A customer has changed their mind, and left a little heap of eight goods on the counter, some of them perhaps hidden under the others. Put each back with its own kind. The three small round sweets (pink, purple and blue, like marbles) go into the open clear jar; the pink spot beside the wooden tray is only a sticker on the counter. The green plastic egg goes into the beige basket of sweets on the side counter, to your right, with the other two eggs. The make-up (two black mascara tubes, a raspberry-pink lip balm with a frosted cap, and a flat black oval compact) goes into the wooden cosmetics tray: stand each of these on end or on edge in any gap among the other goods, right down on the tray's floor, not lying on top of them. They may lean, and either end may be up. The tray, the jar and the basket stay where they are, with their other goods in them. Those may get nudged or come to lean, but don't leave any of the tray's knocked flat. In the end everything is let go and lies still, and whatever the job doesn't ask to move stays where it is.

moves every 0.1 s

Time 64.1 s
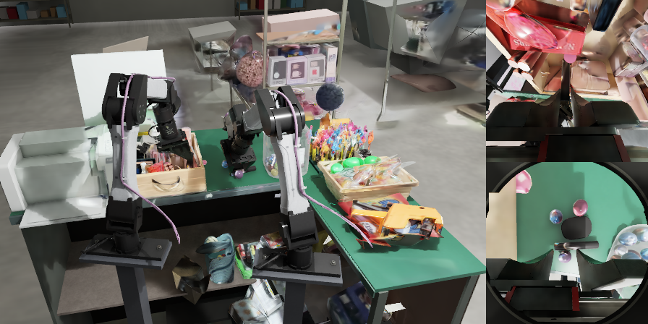C530 R491686565477581554592500539051 L452669553519598496476509597022

R505513489496501498500 L502510498
R505513489496501499500 L502508498
R504511491497500499500 L502508498
R503507494 L502508498
R502503498 L502508498
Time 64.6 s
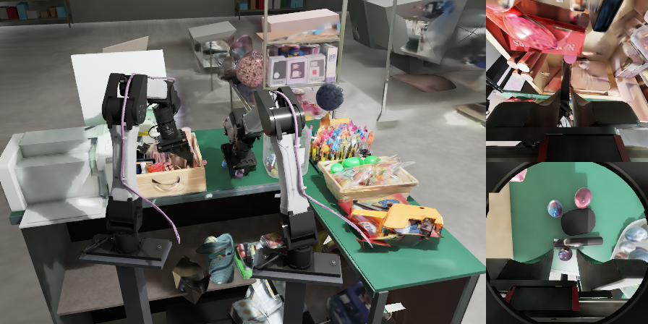C530 R492689562478583551592500539051 L452669553519598496476509597022

L502508498
L502508498
L501507498
L501505498
L500503499
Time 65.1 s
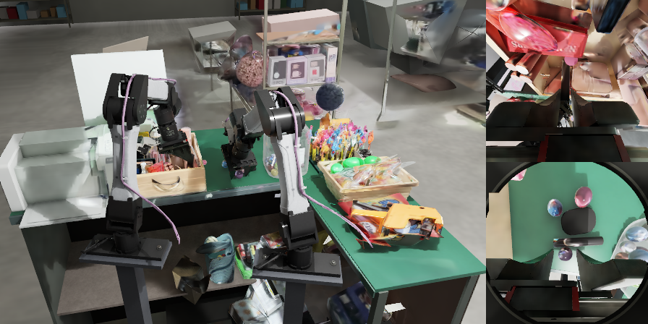C530 R492689562478583551592500539051 L452670553519598494476510597022

L500503499
L499503499
L499503499
L499503499
L499502499
L499502499
L499502500
L498502500
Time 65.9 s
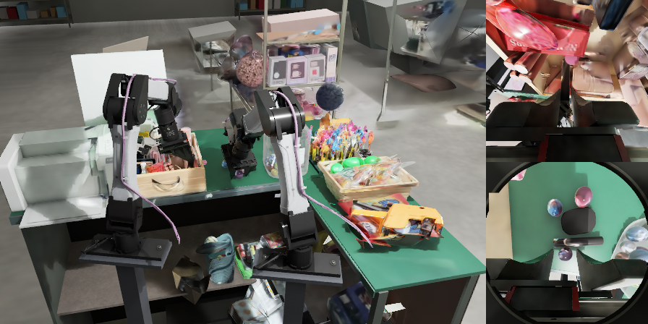C530 R492689562478583551592500539051 L453671553520598494476511597022

R500499500500500500460 L498502500500500500516
R500499500500500500460 L498502500500500501516
R500499500500500500466 L498502499499500501514
R500499500500500500471 L499497501
R500499500500500500471 L500492504503500499500
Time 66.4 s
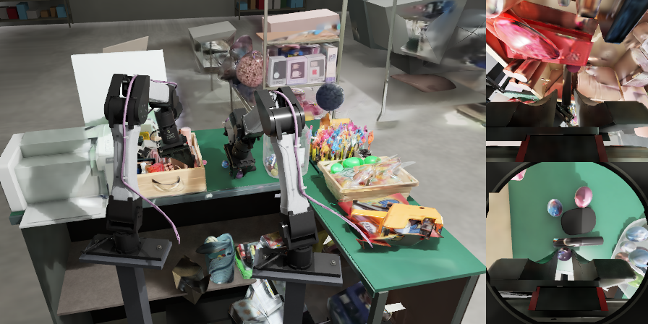C530 R492689562478583551592500539029 L452673552519598491476513596036

R500499500500500500471 L501492504503500499500
L501492503503500499500
L500492503
L501492503
L501493503
L500484503
L499476502
R500488500 L498466503
R500476500 L497460503
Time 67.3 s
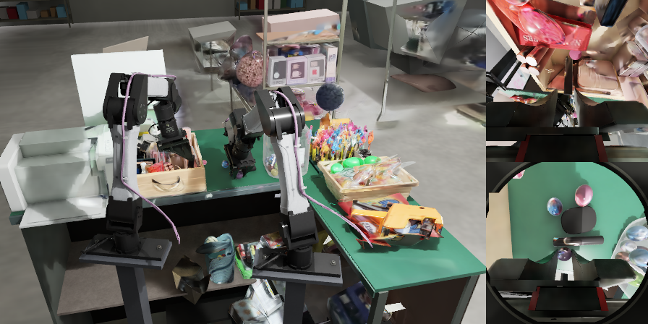C530 R493690561479584549592500539029 L452666552519598492476513596036

R499461502 L501467503506505499500
R497446508504500501490 L504475503508510499500
R494437515508500503490 L506483501508513500500
R497431518511500504490 L506489500508515501500
R502433515510500504490 L507491498510517502500
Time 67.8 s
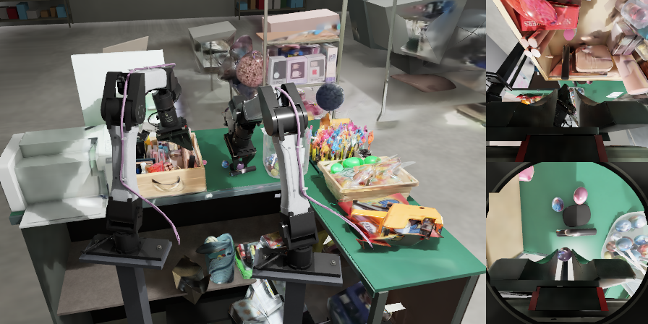C530 R493677559480587546592500539029 L453658552519598498486504599036

R504438512509500504490 L507492498510517502500
R508438512510500504490 L505494498510517502500
R511437511510500504490 L505499496508518503500
R512435509510499504490 L505502495508518504500
R513434509510498504490 L505504493507518504500
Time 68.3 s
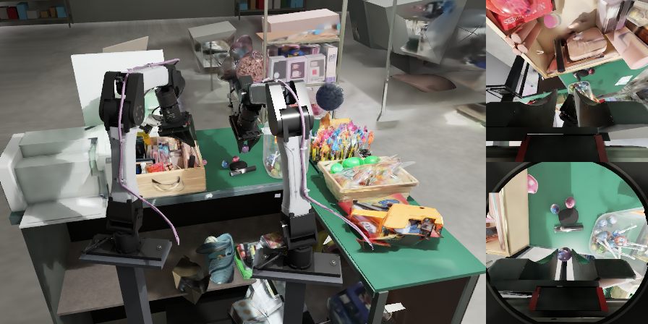C530 R498661560480585549593500537029 L456654553519598509505489599036

R515434508510498504490 L504504493507518504500
R516436508509498504490 L503504493508518504500
R519437508510498504490 L503505493508518505500
R521439509512498504490 L504504493507519505500
R522440508512498504490 L504505493507518505500
